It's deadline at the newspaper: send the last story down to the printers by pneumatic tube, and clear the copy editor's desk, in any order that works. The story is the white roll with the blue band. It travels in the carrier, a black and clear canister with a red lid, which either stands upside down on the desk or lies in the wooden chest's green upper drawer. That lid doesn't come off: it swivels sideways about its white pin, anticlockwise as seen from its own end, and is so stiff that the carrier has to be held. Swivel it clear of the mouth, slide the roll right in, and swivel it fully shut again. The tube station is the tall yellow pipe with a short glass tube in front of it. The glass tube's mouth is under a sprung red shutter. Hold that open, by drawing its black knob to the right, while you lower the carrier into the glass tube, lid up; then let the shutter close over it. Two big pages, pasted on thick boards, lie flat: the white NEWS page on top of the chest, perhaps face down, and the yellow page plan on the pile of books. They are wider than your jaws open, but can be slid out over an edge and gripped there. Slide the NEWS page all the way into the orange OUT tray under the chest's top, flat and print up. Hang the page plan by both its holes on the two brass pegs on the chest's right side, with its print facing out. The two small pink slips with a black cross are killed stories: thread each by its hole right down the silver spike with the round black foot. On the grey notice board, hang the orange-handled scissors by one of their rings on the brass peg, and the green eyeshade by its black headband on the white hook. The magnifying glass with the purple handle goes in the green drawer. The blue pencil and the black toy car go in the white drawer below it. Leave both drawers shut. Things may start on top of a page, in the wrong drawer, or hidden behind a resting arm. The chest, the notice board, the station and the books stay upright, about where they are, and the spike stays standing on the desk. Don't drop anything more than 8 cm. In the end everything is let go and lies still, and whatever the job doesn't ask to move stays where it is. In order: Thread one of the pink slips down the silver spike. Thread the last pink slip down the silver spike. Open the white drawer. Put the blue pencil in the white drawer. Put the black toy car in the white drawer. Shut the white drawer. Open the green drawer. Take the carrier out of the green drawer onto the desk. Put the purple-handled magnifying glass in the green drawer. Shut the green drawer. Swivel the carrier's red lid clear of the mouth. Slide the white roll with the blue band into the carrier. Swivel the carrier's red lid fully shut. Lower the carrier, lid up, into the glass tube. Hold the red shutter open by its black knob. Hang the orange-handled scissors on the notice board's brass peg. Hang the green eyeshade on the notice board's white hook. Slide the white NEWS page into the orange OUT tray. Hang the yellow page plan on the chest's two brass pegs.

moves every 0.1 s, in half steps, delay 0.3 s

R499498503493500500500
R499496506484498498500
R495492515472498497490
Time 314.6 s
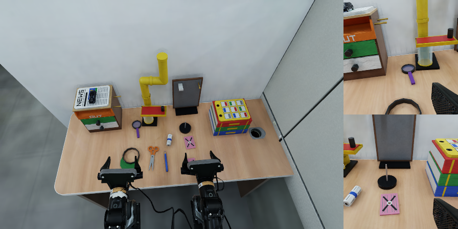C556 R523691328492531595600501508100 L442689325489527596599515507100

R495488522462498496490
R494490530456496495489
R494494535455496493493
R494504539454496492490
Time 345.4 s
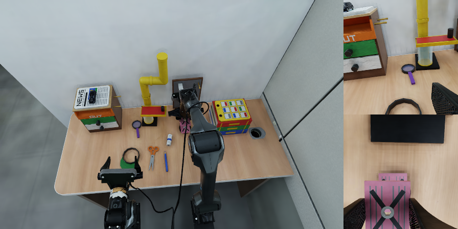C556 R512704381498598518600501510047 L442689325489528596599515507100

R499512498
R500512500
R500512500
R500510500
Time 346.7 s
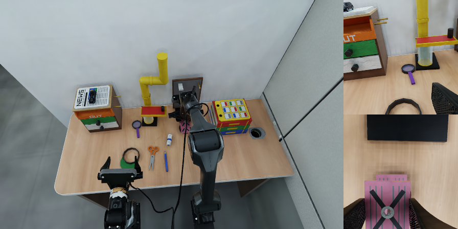C556 R512708381498598518600500510047 L442689325489528596599515507100

R498530501
R498524501
R497520502
R498520501
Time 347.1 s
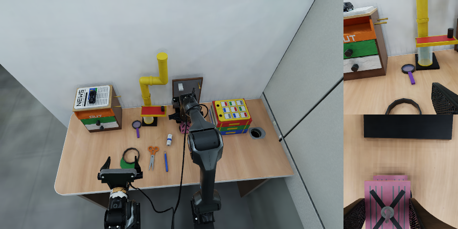C556 R512714381498598517600500510047 L442689325489528596599515507100

R498520501
R498514501
R498512501
R498514501
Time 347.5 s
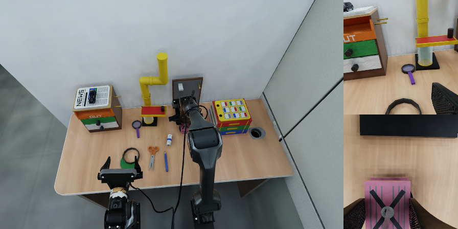C556 R512717381498598518600500510047 L442689325489528596599515507100

R498514501
R498510501
R498504501
hold
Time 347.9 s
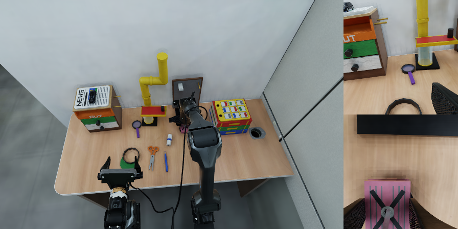C556 R512719381498598518600500510047 L442689325489528596599515507100

hold
hold
R497500499501500502522 L491492504498496501500
R497500499501500502522 L481484508499490503500
R499488498500500500513 L464464518500484507489
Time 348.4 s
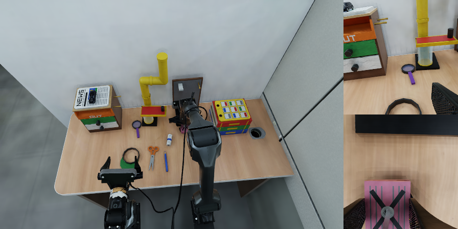C556 R512719381498598518600500510052 L442689325489528595599515507100

R499474498 L451444527501478509489
R499450498 L445434536502478511487
R499428498 L445434540503478512492
R497426499 L449442550500484512488
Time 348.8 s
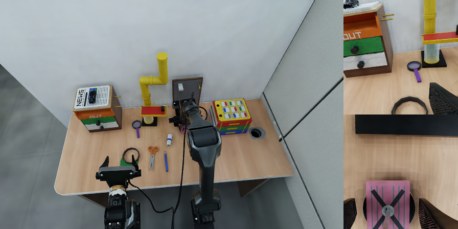C556 R512719381498598517600500510069 L438687327481531593597518514090

R499436498 L450448556499486510492
R498448497 L452456562498490508489
R500452496 L454464565497494507492
R500458496 L456478569493498504488
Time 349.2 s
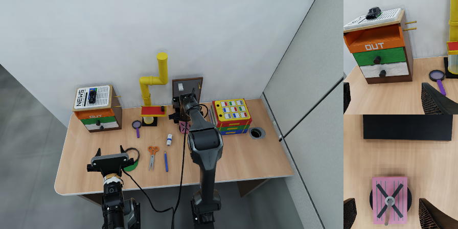C556 R512709381498598518600500510069 L428679335468533589594524525073

R498462497 L457490570492500503491
R498466497 L456504569492504498488
R499468498 L458512568490506495492
R499474498 L462524563488508489491
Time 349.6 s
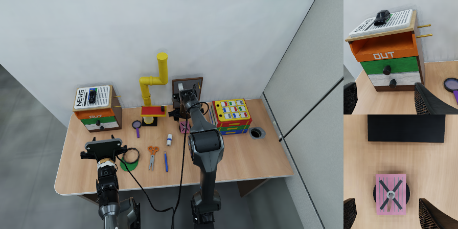C556 R512705381498598518600500509069 L421677344466537586593526526059

R499480498 L466532558487510487494
R499484498 L471546550486512483500
R499486498 L470550546486510483500
R497488499 L472556537486508478500
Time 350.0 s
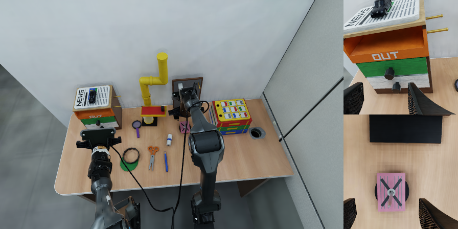C556 R512702381498598517600500509069 L413685355470548582595523520047

R497492499 L475554531485508481500
L483538521490506485500
L486532516491506487500
L489528512494504487500
